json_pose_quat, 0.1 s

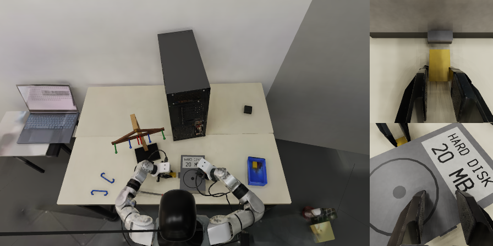R 298 -85 74, 39 62 -68, 85 -52 2, 33. L 300 65 18, 1 -71 -71, -100 1 -3, 22. Camera -83 -37 1147, 53 2 -85, -1 -100 -3
{"right": {"position": [0.298, -0.085, 0.074], "rotation": [0.188, -0.798, -0.452, -0.351], "gripper": 0.033}, "left": {"position": [0.300, 0.065, 0.018], "rotation": [0.261, 0.646, -0.661, 0.279], "gripper": 0.022}}

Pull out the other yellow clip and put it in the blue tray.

{"right": {"position": [0.290, -0.090, 0.101], "rotation": [0.179, -0.798, -0.460, -0.346], "gripper": 0.034}, "left": {"position": [0.297, 0.073, 0.058], "rotation": [0.263, 0.648, -0.660, 0.274], "gripper": 0.000}}
